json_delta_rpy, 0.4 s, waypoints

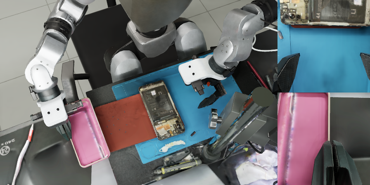R 156 -353 43, 68 -5 -73, -9 -100 -2, 2. L 201 -32 55, -8 -39 -92, -99 15 2, 82. Camera 466 -331 766, -41 22 -89, 48 88 0

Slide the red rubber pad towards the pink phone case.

{"right": {"position": {"x": -8.3, "y": -13.0, "z": -11.4}, "rotation": {"roll": -1.0, "pitch": 1.4, "yaw": -1.6}, "grip": 0.00}, "left": {"position": {"x": 1.4, "y": -6.7, "z": 0.6}, "rotation": {"roll": 1.0, "pitch": -1.1, "yaw": -1.1}, "grip": 1.00}}
